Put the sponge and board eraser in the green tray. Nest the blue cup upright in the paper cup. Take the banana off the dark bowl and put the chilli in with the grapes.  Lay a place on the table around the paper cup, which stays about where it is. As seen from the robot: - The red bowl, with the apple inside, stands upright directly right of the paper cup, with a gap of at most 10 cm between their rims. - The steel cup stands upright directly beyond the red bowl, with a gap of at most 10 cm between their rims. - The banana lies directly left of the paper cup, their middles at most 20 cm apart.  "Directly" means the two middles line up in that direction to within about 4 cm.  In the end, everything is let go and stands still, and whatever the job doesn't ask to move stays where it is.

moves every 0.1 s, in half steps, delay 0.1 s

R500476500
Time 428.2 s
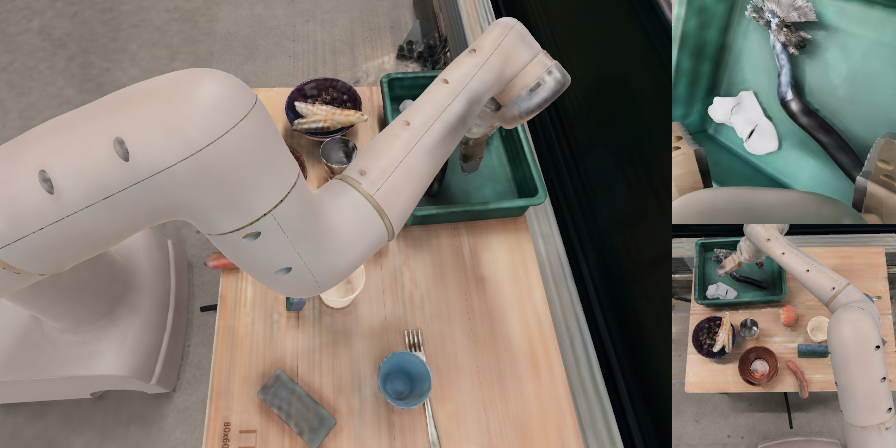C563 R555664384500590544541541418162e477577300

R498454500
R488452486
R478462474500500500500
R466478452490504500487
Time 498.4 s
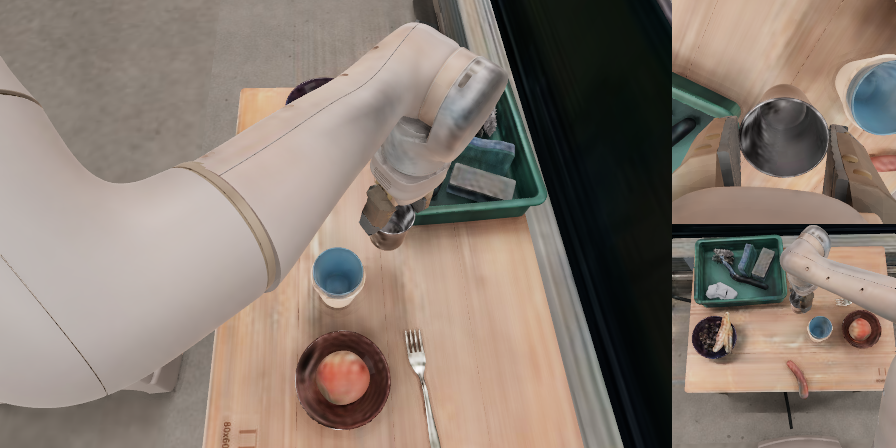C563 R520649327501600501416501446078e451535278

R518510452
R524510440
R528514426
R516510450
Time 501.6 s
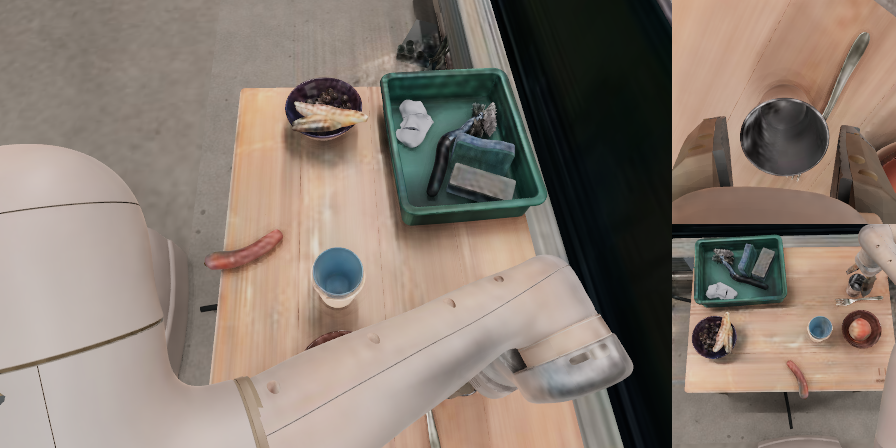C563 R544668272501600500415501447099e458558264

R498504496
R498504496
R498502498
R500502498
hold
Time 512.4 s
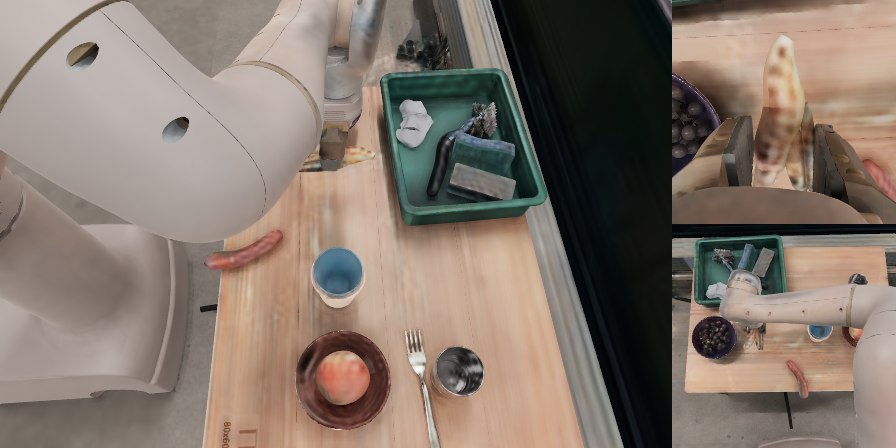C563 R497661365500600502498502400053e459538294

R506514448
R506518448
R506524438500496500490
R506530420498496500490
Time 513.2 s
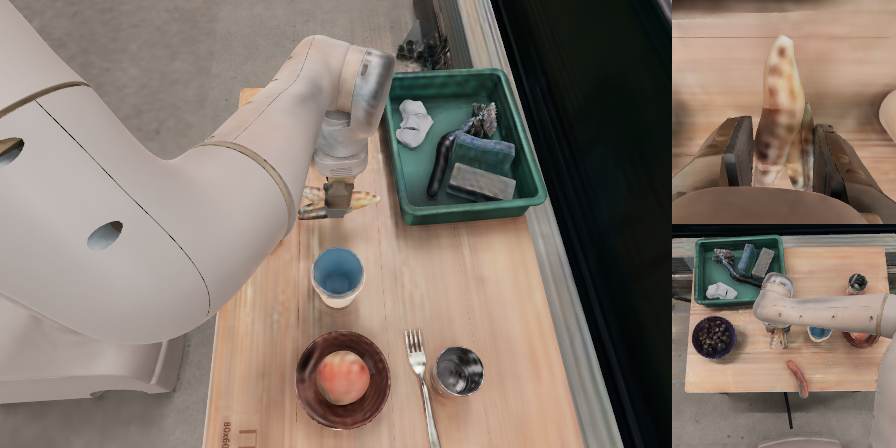C563 R499668345501600502503502400053e455539282

R500522466
R500524482
R500528490
R496528490
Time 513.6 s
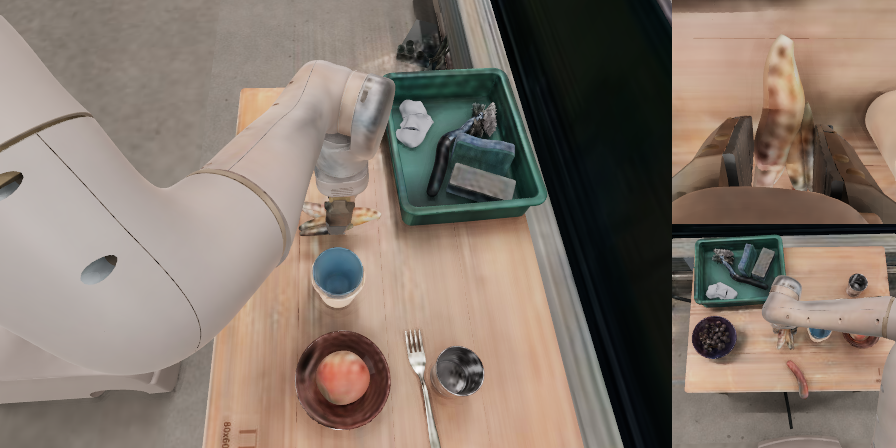C563 R499673340501600501503501400053e456541280

R496524492
R498520492
R498520492
R498520494
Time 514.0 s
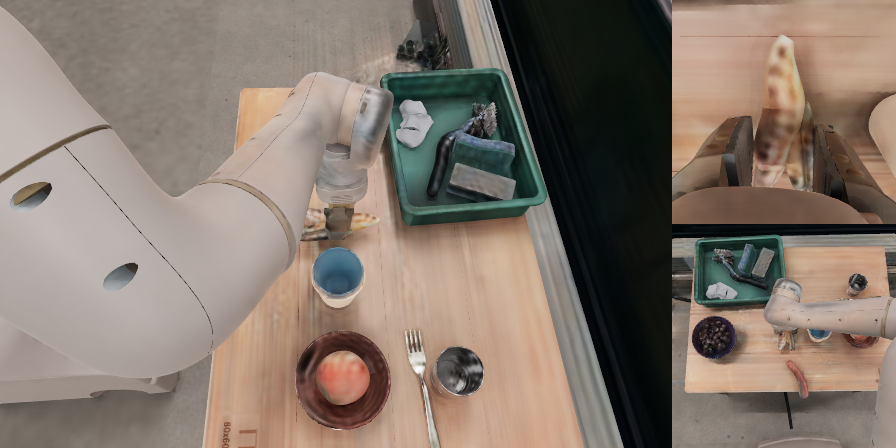C563 R499676339501600501503501400053e457542280

R498520494
R498514494
R498510496500498502520
R498506496500498500520
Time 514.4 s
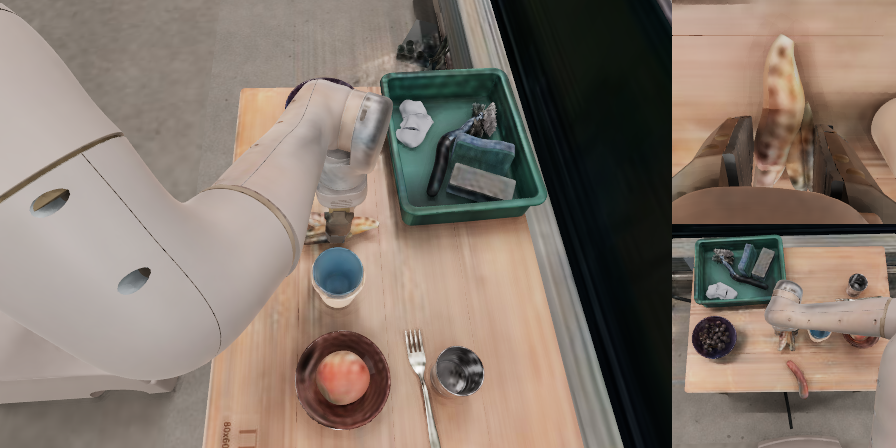C563 R499678339500600501504501400055e458544280

R500504496500500500516
R500504496
R500504496
R500502496
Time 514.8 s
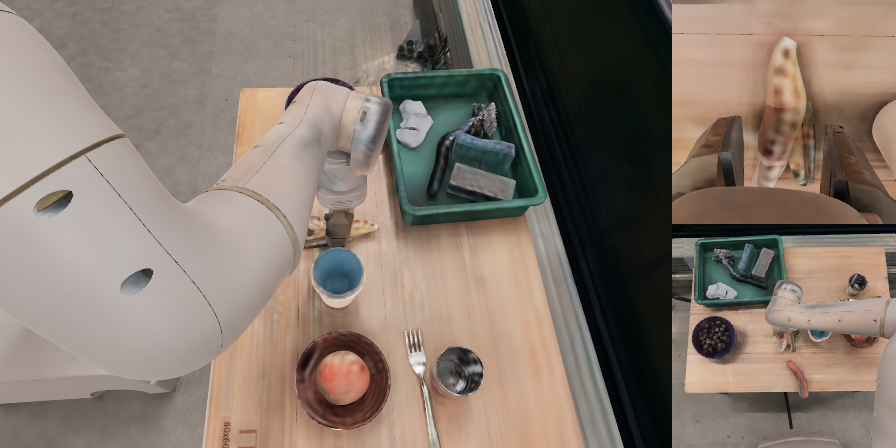C563 R499679339501600501504501400071e458544280

hold
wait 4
R500476500
R500452500
R498432500
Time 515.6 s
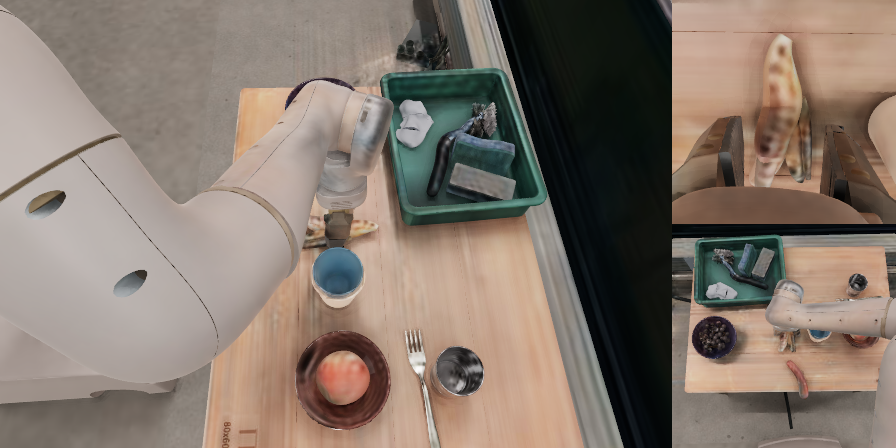C563 R498675338500600501504501400071e456542279

R496424502500498502500
R488426498500492506505
R482432498500488508505
R474444494500486508507
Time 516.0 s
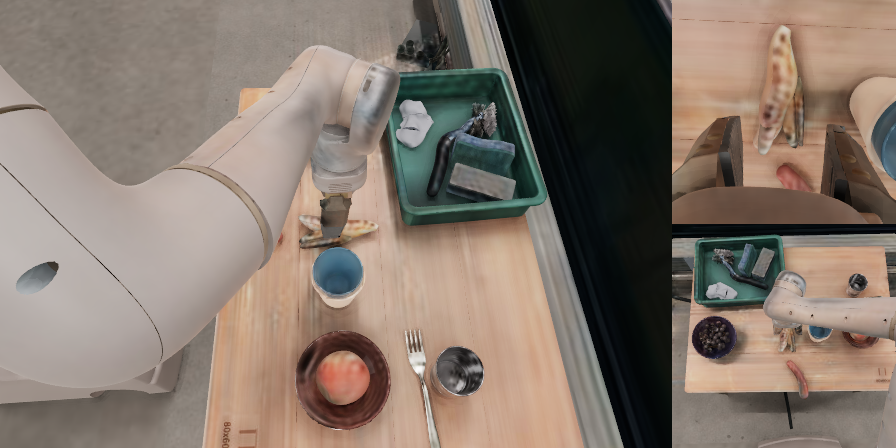C563 R496663337496600500509501400074e451536277

R470454492500486508505
R460468488498488508506
R454478488498488510500
R442490484498484512500
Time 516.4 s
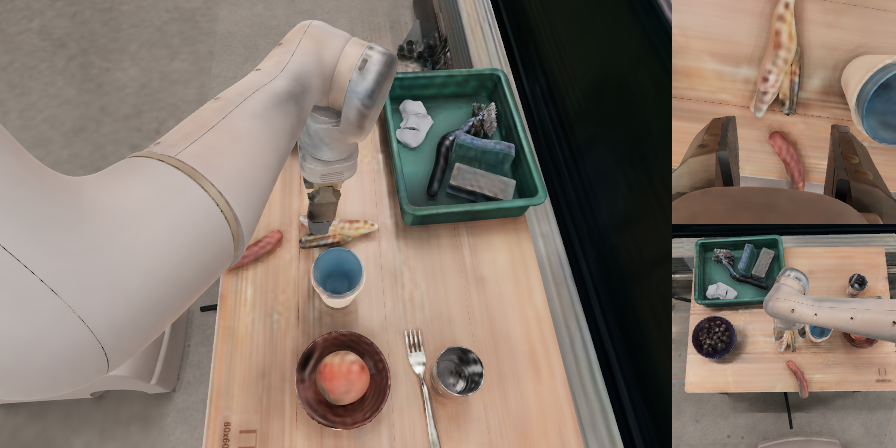C563 R487655335488599498520501402082e446532275

R434500480498482512500
R456502486498490508500
R460510488496490508500
R444520484496484512500
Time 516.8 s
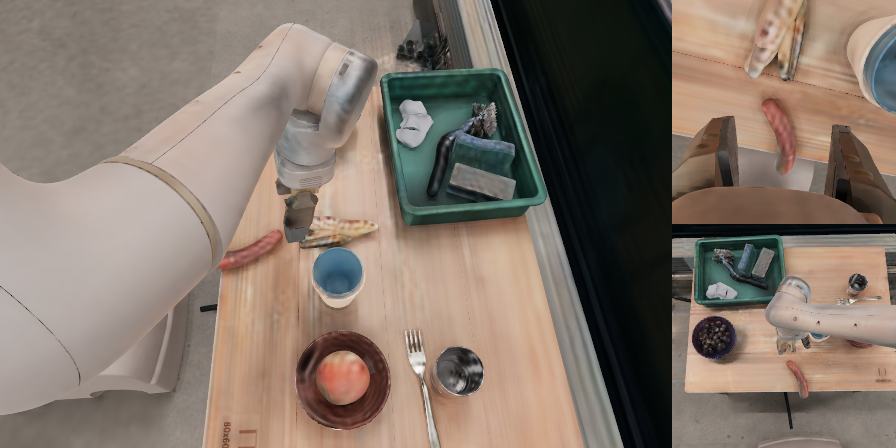C563 R478656332482598496528501404082e444532273

R440522484496484512500
R444532484498490508500
R446538486498494506500
R454536484498496504500
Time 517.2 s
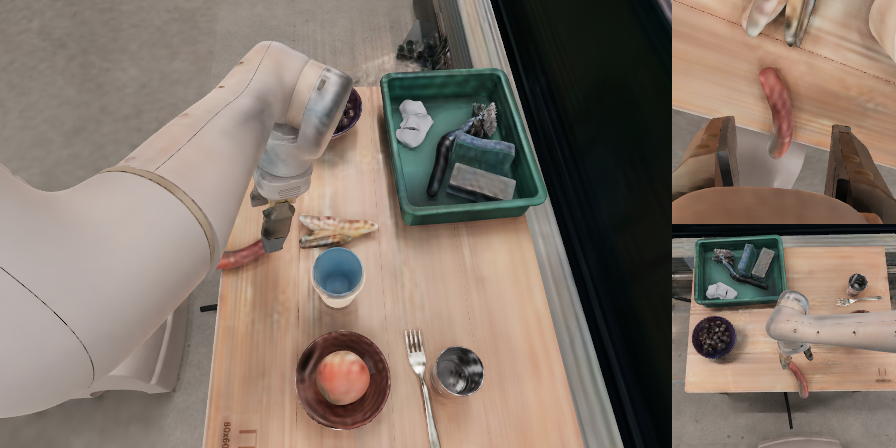C563 R466662329476597491537501407082e445533273

R466526490498496502500
R476522494
R482522498
R484522496
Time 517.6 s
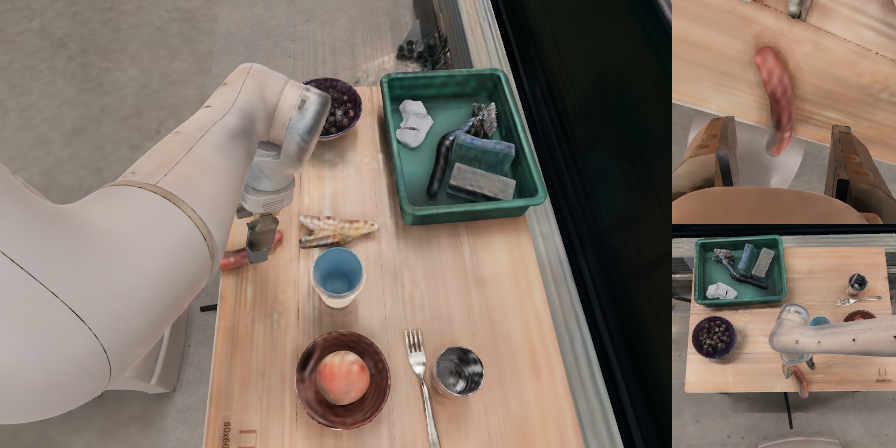C563 R461667327475596490538500407082e446534272

R486518496
R488514498
R490512500
R490512500
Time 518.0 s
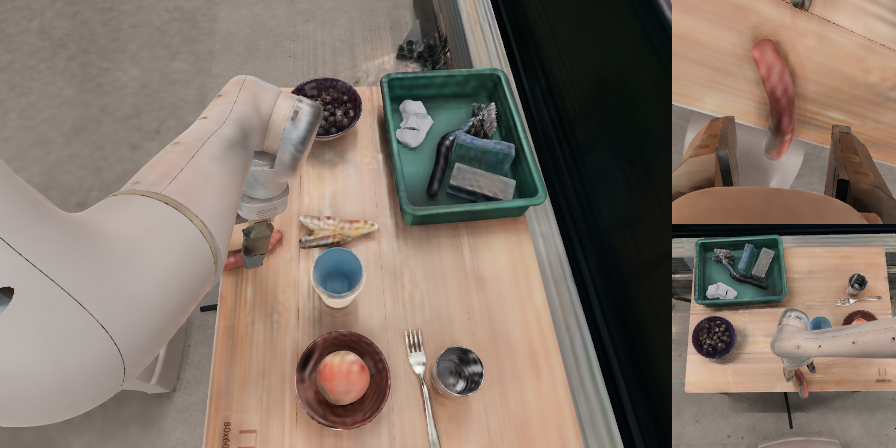C563 R459671326475596490538500408082e447536272

R490512498
R490512498
R494506500
R496502502
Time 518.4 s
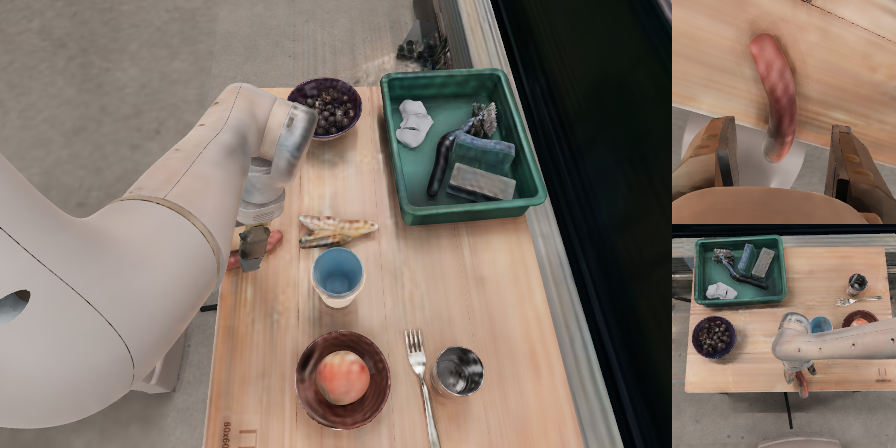C563 R457673326475596490538500408082e447537272

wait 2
R494516500
R490530498
R488532496
R490528496
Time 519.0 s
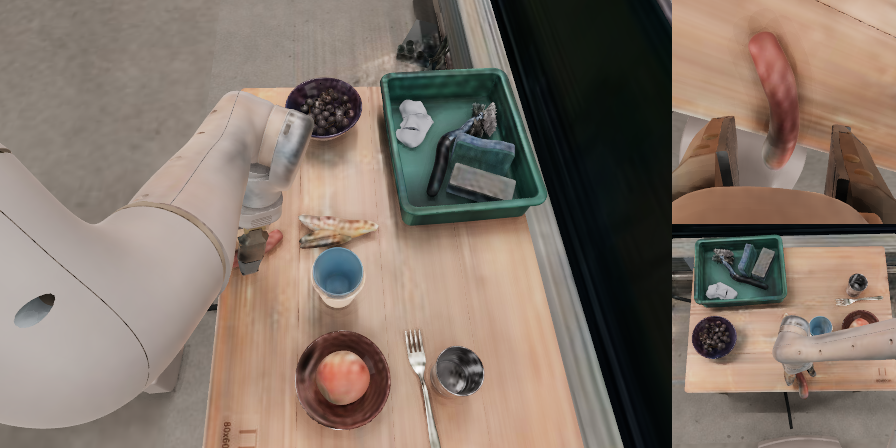C563 R456677325475596490538501408082e449539272

R492522498
R492518498
R496510498500498500460
R498504498500500500460
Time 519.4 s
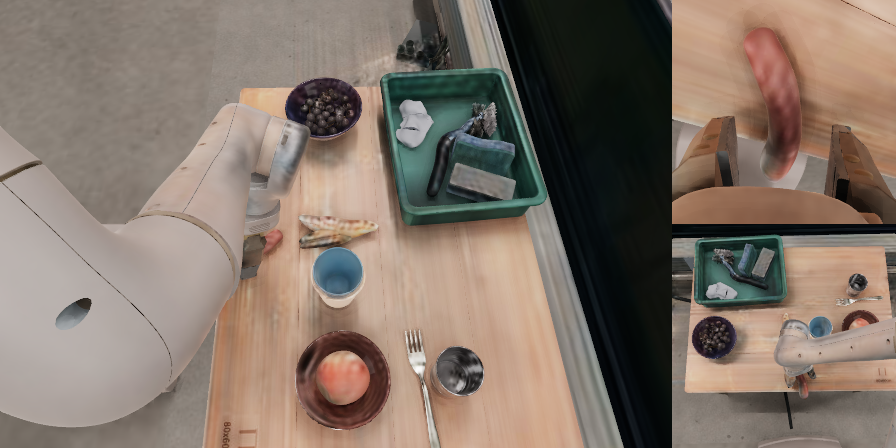C563 R455680325475596490538501408076e451541272

R500502500500500500460
R500502500500500500460
R500500500500500500463
R500500500500500500470
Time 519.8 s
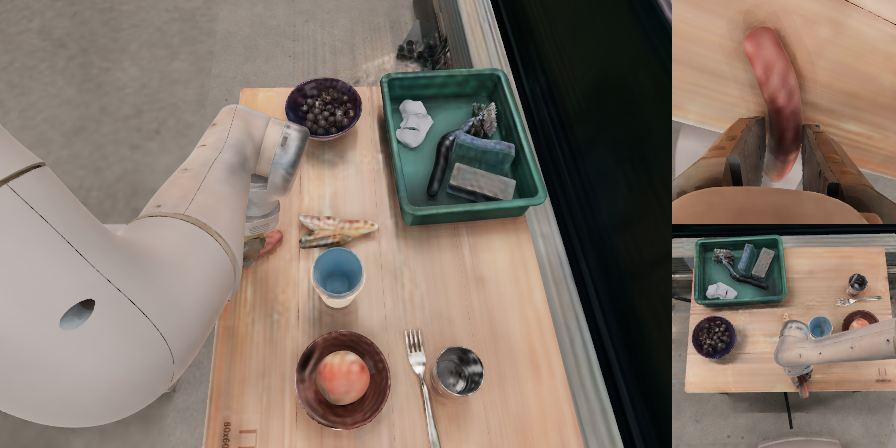C563 R455681325475596491538501408031e451541272

R500500500500500500470
R500500500500500500470
R500482500
R500462500
R502438500
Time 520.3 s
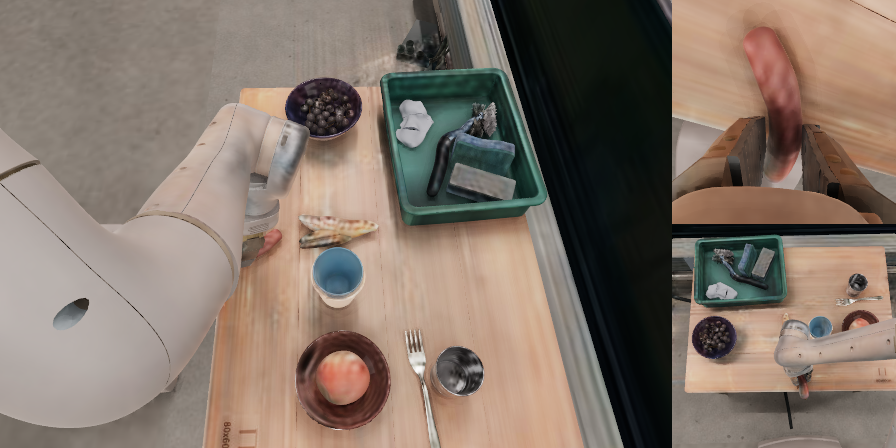C563 R454678325474596490538501408031e449539272

R504426500
R506450502
R506480502
R502496502
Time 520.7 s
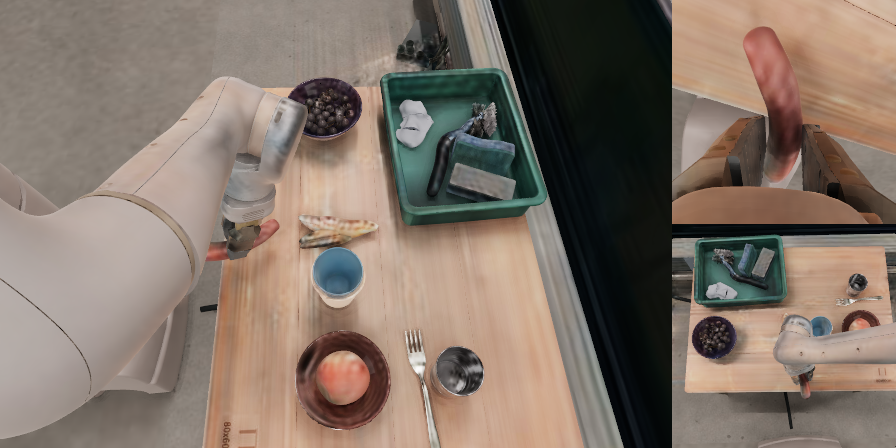C563 R454669325475596490538501408031e444534271

R500498504
R500498504
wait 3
R512494522
R522488546
R528488562
R530490566
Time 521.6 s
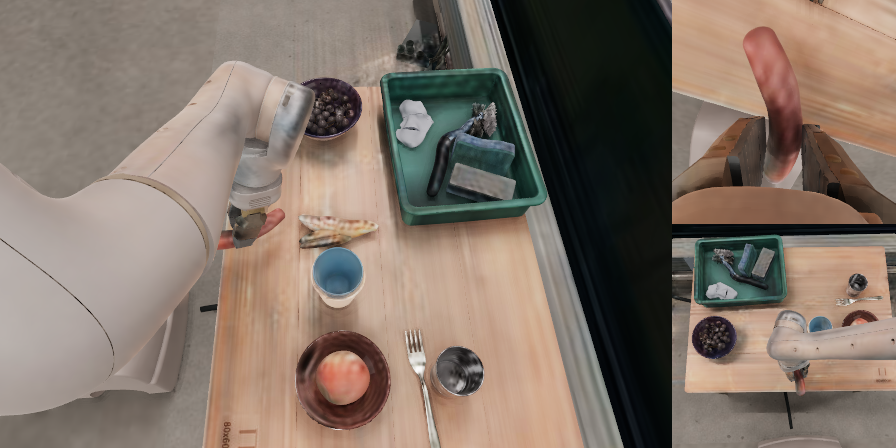C563 R458667331475596491538501407031e446534273

R526492560500500502490
R526492562500502502490
R528492564
R528490570500502500490
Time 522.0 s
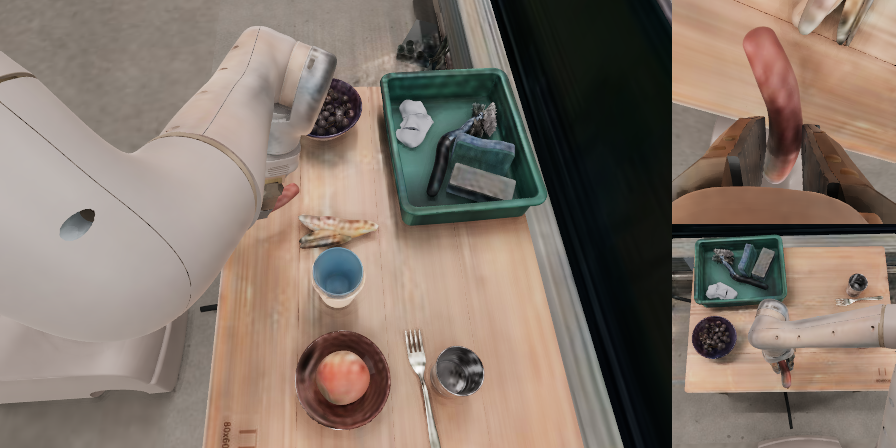C563 R465664344474596491536501407031e453537282

R516496544
R518496544
R526494554500502500490
R528492570
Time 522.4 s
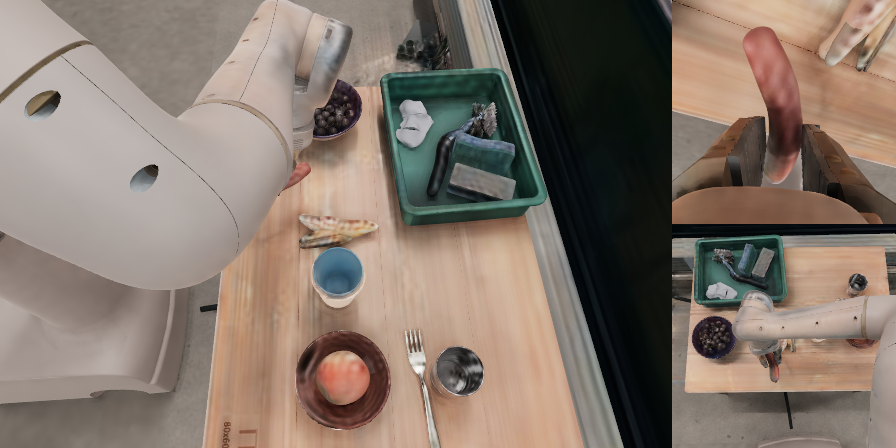C563 R469662353475596492535501406031e457538288

R516496544
R516496544498502500490
R526494554
R528494570500502502490
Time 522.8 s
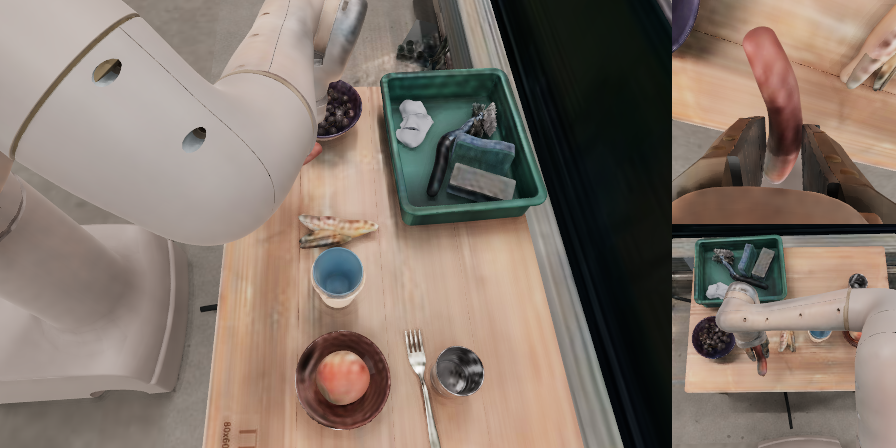C563 R474660363475596492533501406031e461541296

R516500546
R516500546
R526496556500502500490
R528496570
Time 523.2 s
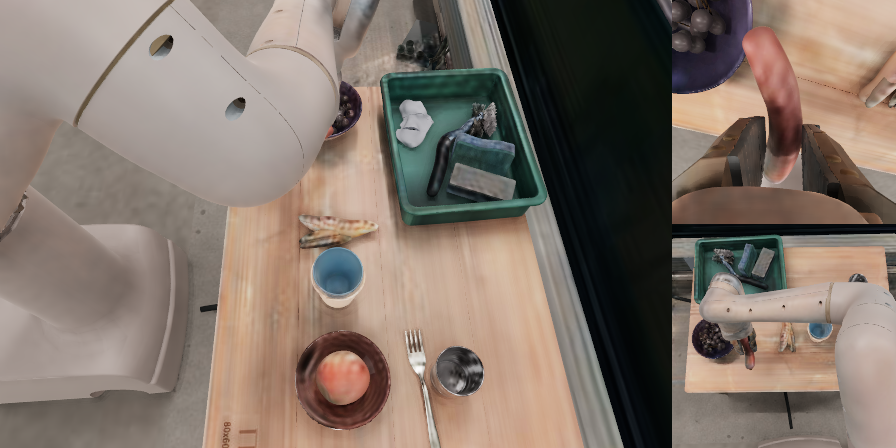C563 R480658375474596493532501405031e465544305

R516500544
R516502546500502500490
R526500556e512506560
R528500568e512508574
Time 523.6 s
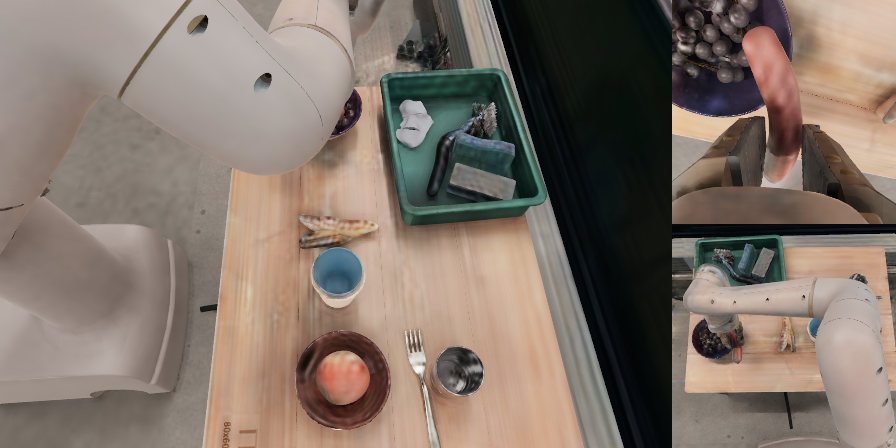C563 R484658384474596493530501405031e468546313

R516502548
R512508544498500500490
R518510544
R516510546
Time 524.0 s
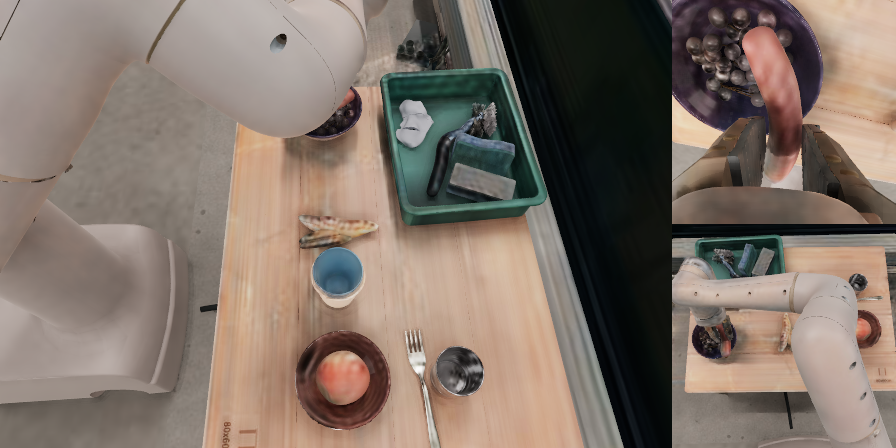C563 R489657394474596493529501404031e470548323

R510510532e502502542
R504518518e500498532
R502524512
R500524506
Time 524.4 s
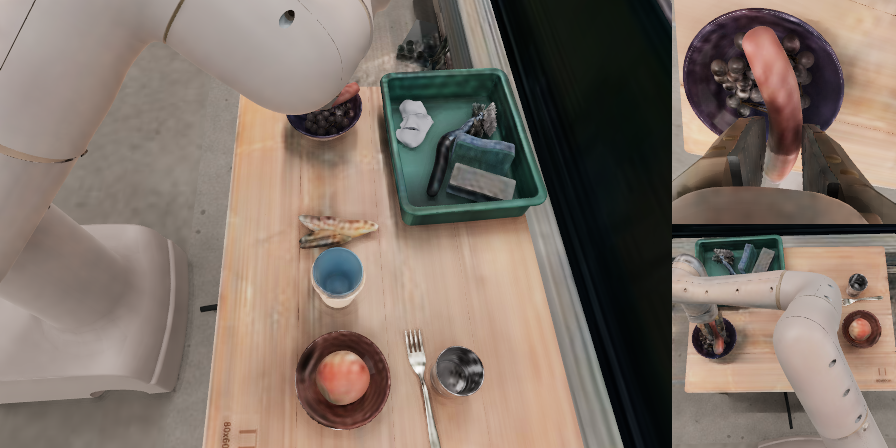C563 R491660399474596493529501404031e471549330

R500522502
R502518502
R502518504
R504518504e500498516
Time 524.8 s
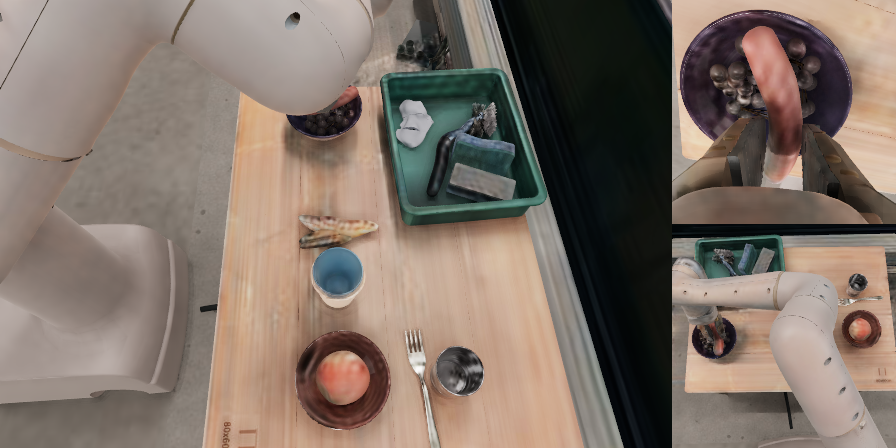C563 R491663400474596493529501404031e472551332

R504518504e498498516
R498510502500500500520
R496506500500500500520
R498504498498500500517
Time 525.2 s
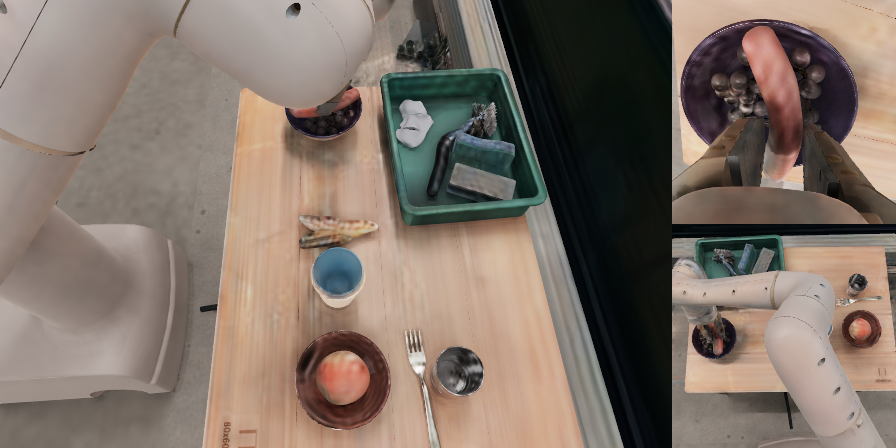C563 R491665401474596494529501404040e472551333

hold
hold
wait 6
R506480500
R512460502
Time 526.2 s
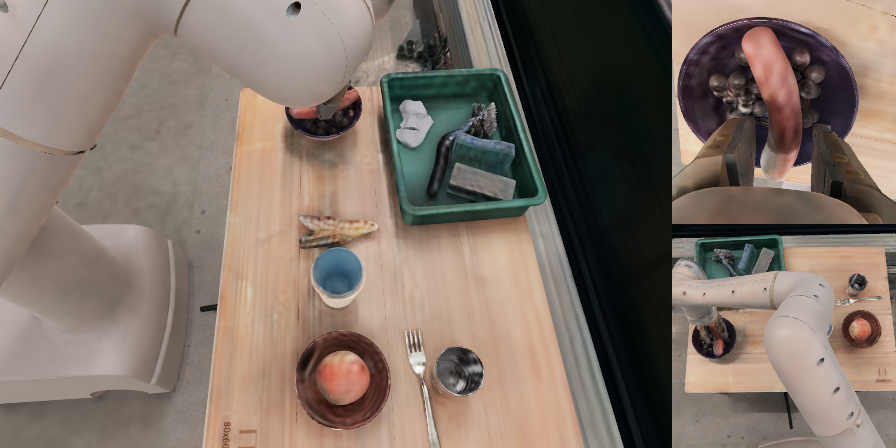C563 R491665400474596492529500404049e472551333

R518446504
R518444504
R528434492504500490540
R536422482508498484540
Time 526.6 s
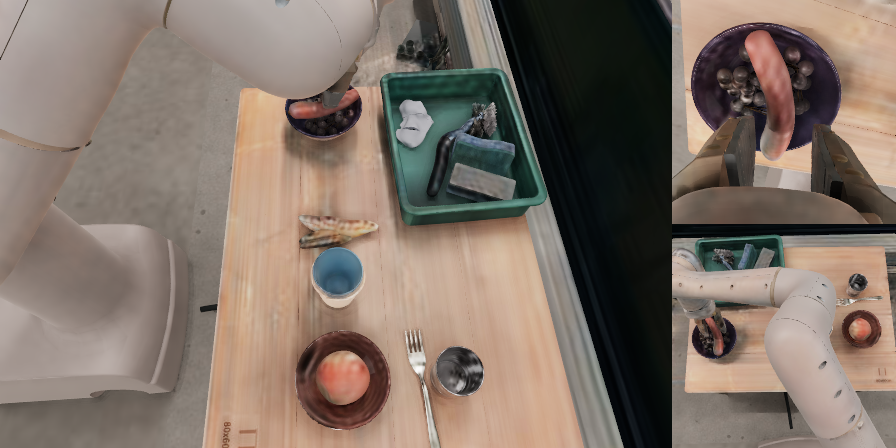C563 R494656400474596492529500404056e470547332

R542414470508500482540e462430458
R544414468506500480540e460430458
R528444480504500486540
R508478496502500496529
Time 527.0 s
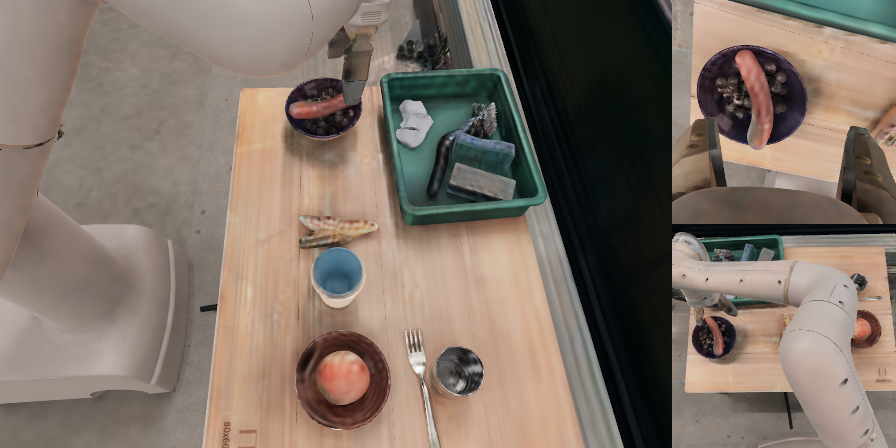C563 R502640395487599497529501404126e464536326

R500498496500500500513
hold
hold
hold
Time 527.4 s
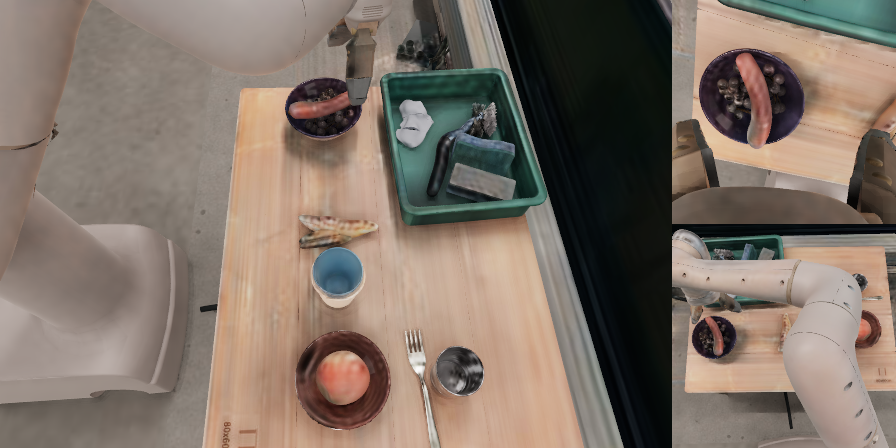C563 R502640395487599497529501404139e463535324

hold
hold
hold
hold
